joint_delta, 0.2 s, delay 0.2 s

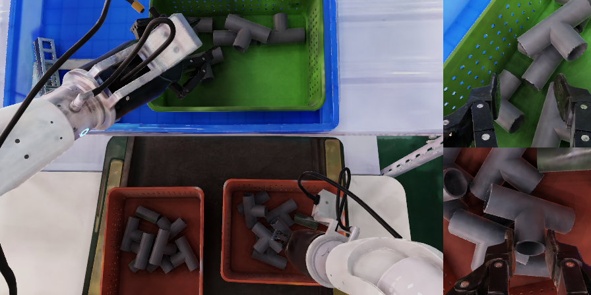R joints 90 -79 -83 50 -106 -64 151, 472 -71 106, 13 16 -98, -33 -92 -20, 22. L joints -101 70 60 -29 84 42 -20, 774 99 389, 72 -44 -53, -68 -60 -43, 42. Camera 455 18 896, 26 8 -96, 6 -100 -6

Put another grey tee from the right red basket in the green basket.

R499501500502498501500478 L498444532382539501394501
